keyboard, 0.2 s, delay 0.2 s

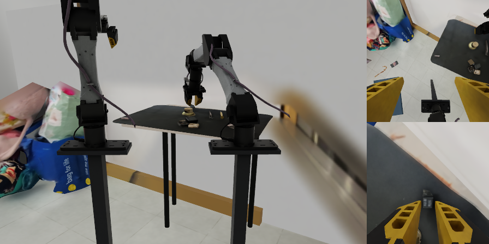R 46 278 1360, -8 94 34, 97 -1 25, 25. L -322 -7 1078, 0 87 49, 100 0 1, 94. Camera 312, 0 27 96, 100 0 0

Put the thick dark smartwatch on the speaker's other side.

R> d1 z9
